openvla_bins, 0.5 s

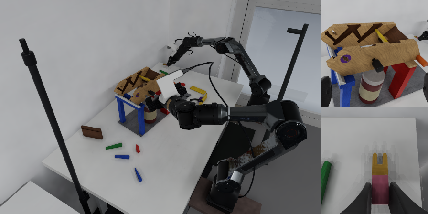R 60 -291 1531, -52 46 72, 48 -54 69, 15. L -4 -52 828, -36 -33 87, 88 -43 20, 88. Camera 775, 0 -78 -63

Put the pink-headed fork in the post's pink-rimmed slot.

128 129 129 128 128 128 0 128 128 128 128 128 128 254
